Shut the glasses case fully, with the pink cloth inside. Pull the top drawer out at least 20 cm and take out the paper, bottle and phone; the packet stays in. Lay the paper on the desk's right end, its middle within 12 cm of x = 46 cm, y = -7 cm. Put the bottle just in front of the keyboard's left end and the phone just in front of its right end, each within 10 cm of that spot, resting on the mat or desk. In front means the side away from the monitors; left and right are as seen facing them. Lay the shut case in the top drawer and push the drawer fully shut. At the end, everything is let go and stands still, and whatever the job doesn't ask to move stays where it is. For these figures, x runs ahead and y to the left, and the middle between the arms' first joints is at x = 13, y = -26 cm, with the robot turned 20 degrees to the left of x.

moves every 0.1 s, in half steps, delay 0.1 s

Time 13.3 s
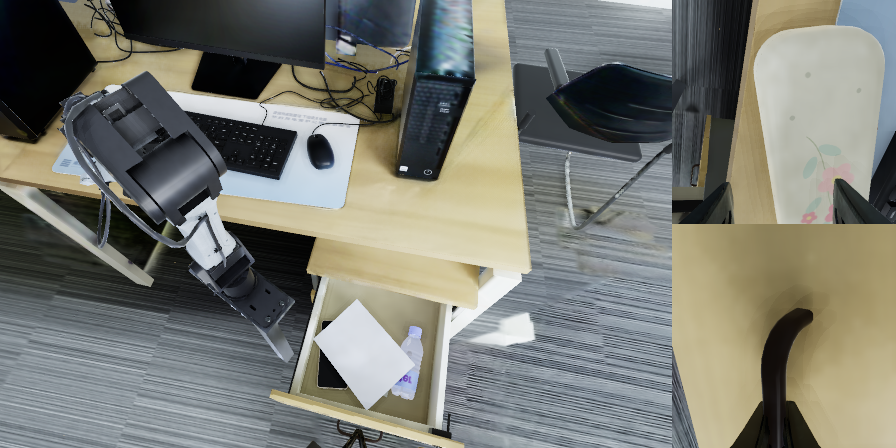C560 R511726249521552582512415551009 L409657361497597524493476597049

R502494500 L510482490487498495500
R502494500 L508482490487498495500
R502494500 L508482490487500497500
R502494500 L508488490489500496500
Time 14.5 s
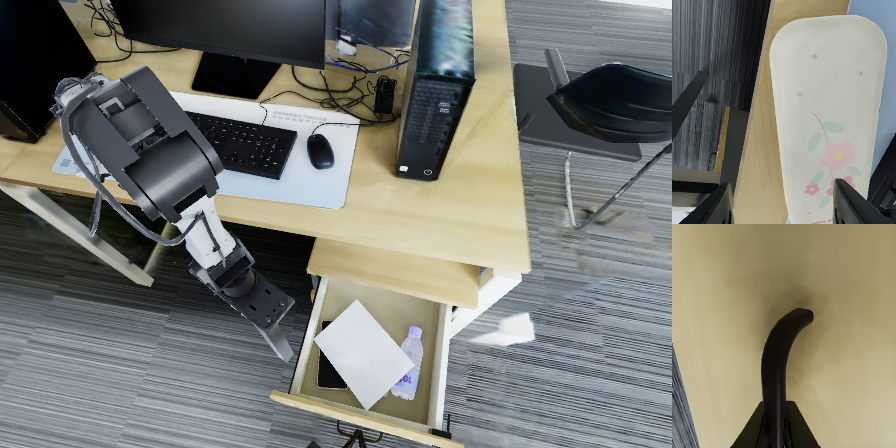C560 R511726248522553582512415552009 L411654360499599516492484598049

R502496502
R502496502
R502496502
R502496502
R502496502
R502496502 L526498504498516502508
R502496502 L551496507497534505508
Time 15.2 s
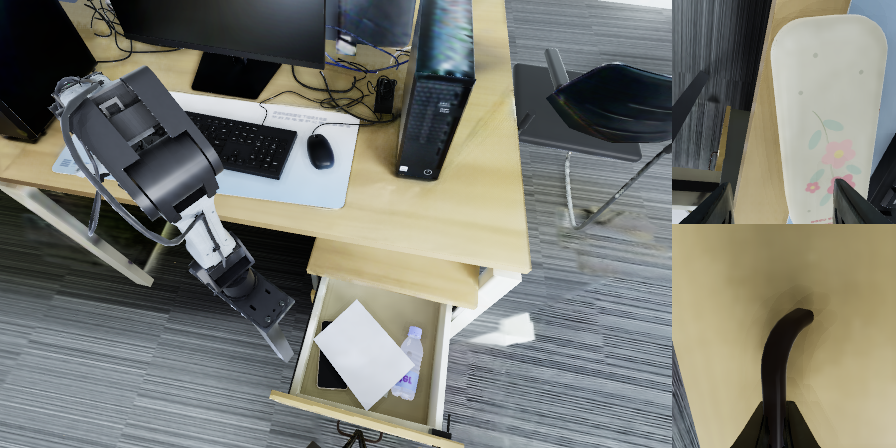C560 R511726248522553582512415552009 L411654360499599516493484599052

R502496502 L572496510495546505511
R502496502 L582500502493552506507
R502496502 L583506493489552505511
R502496502 L582510490487552505508
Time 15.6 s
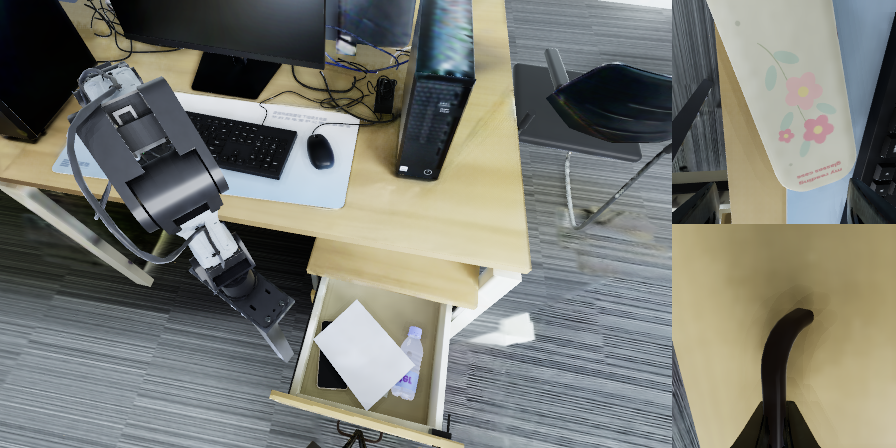C560 R511726248522553582512415552009 L423651364498599516519485597066

R502496502 L580508490487552505511
R502496502 L580508490487552507507
R502496502 L578508490487552507511
R502496502 L576508491487552507507
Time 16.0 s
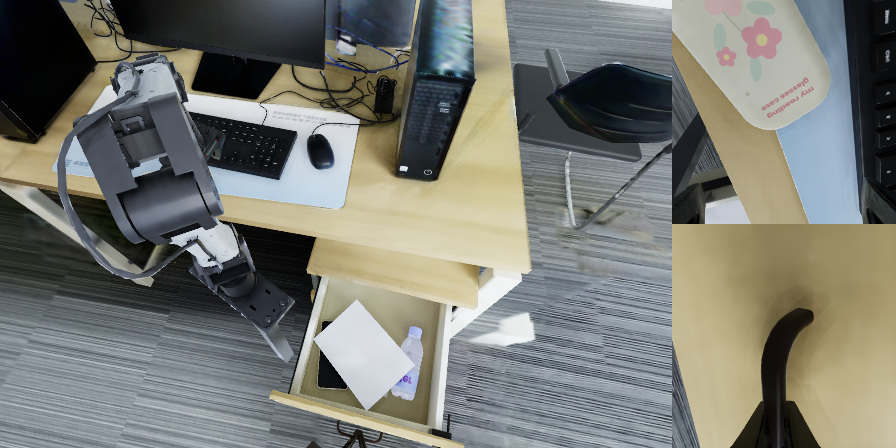C560 R511726248522553582512415552009 L436651366499599512546490588079

L573508489487550507511
L572506490488550509507
L572506490490550509511
L570504490492550508508
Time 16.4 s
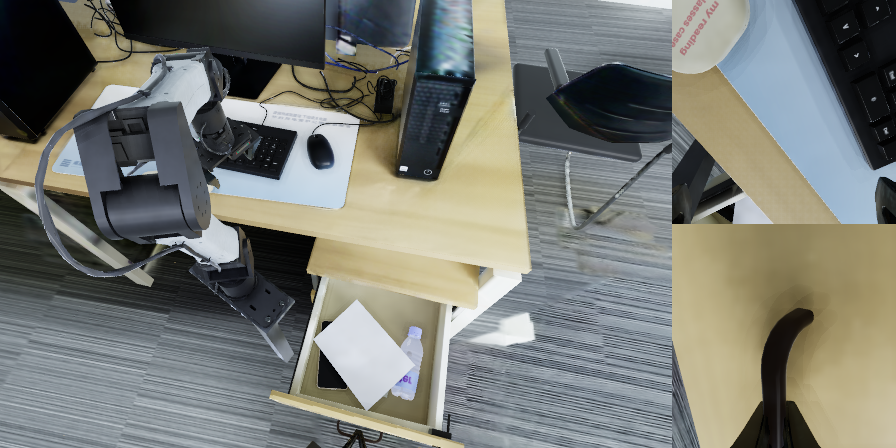C560 R511726248522553582512415552009 L449651366498600508569495572093

L568504491494550508505
L566502491495552507500
L567502487497552507500
L568502484499552504500
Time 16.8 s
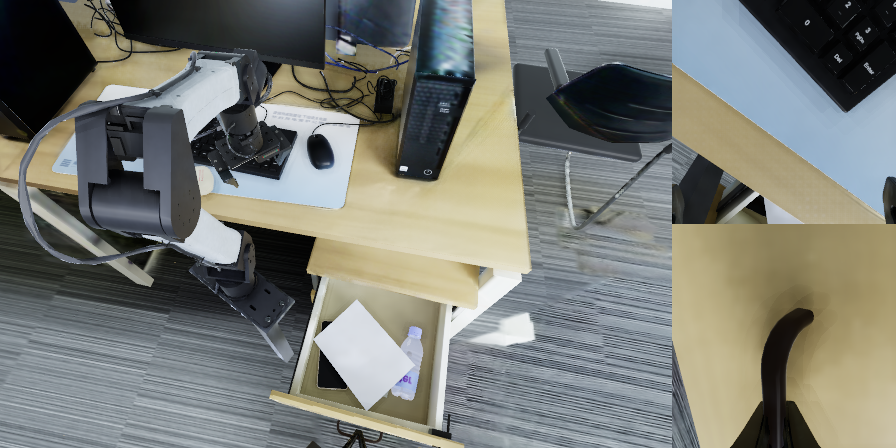C560 R511726248522553582512415552009 L461651364498600507587498550097

L567502479501552504500
L566502477501552504500
L563502471503552503500
L562502467503552503500
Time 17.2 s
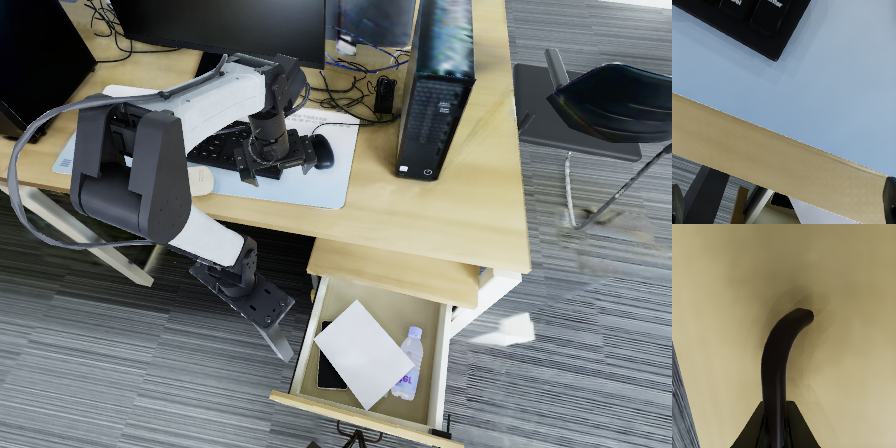C560 R511726248522553582512415552009 L474651361498600508597500523097

L559504464504552501500
L559504460504552501500
L556508457504552501500
L552514451502552502500
